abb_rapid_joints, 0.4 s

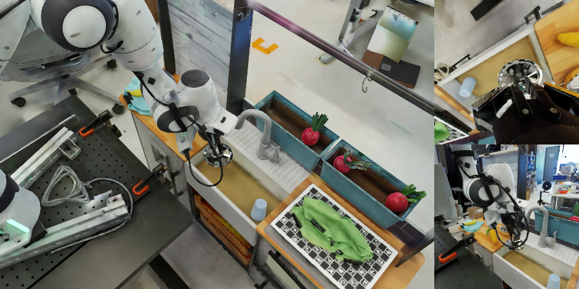R joints 0 54 -8 -116 13 178 10, 561 -116 54, 11 -10 -99, 46 89 -4, 18. Camera 145 -595 1044, 36 42 -83, 75 -66 -1
MoveAbsJ [0.0,54.0,-7.8,-115.8,13.2,177.6,9.8], vmax, fine, tool0;
g_MoveTo 17.5;

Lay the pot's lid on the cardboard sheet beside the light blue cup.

MoveAbsJ [-9.7,57.0,-4.9,-110.2,9.2,176.1,2.3], vmax, fine, tool0;
g_MoveTo 0.0;
